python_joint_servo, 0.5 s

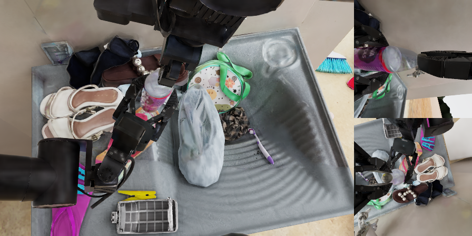R joints 44 -152 -68 -103 -108 66 10, 441 -46 283, 20 19 -96, 93 -34 12, 26. L joints 84 145 41 -120 62 -24 61, 470 -33 176, 82 -55 -16, -57 -78 -24, 64. Camera 155 -17 769, 36 -6 -93, -18 -98 0
right.servo_j([0.772, -2.653, -1.182, -1.798, -1.887, 1.153, 0.167])
right.gripper.move(0.026)
left.servo_j([1.465, 2.539, 0.721, -2.095, 1.077, -0.418, 1.059])
left.gripper.move(0.064)

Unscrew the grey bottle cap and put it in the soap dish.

right.servo_j([0.778, -2.623, -1.196, -1.904, -1.550, 1.092, 0.431])
right.gripper.move(0.000)
left.servo_j([1.464, 2.539, 0.721, -2.096, 1.075, -0.419, 1.059])
left.gripper.move(0.036)
